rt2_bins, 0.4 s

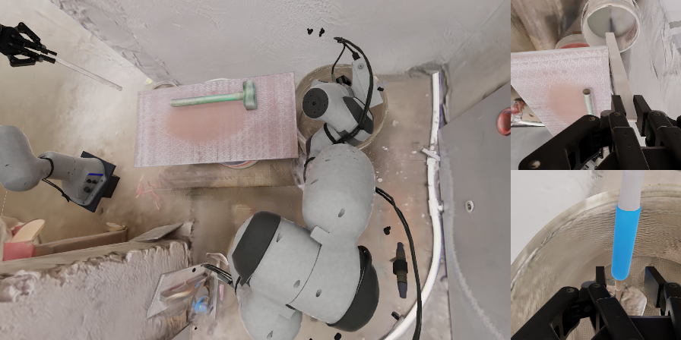R 644 -515 285, 52 -23 -82, -70 -66 -26, 44. L 358 381 553, 18 -53 -83, 95 31 0, 17. Camera 225 -518 1149, 7 25 -97, 39 -90 -20

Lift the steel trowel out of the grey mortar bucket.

0 138 123 113 129 130 133 130 136 114 84 128 128 128 255
